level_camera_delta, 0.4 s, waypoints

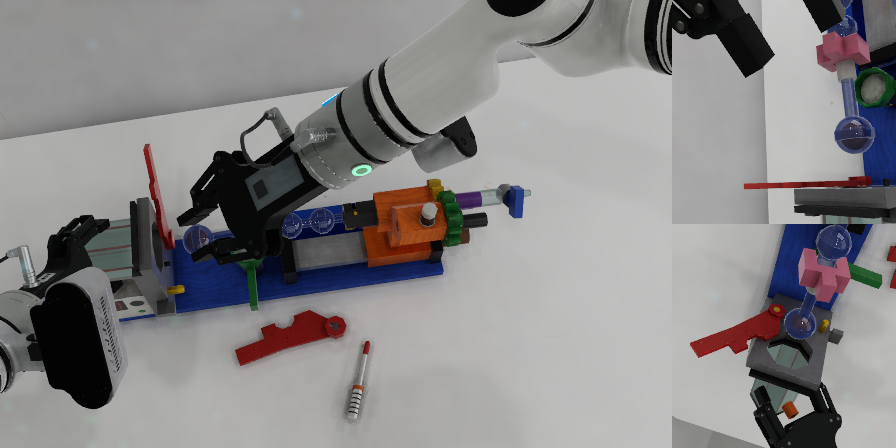R -109 548 272, -72 69 -11, 39 26 -88, 25. L -230 670 306, 16 68 72, 11 71 -69, 56. Camera 785, 0 89 46, 100 0 0

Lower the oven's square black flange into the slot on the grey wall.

R500500500500500500501 L499508498500500499459
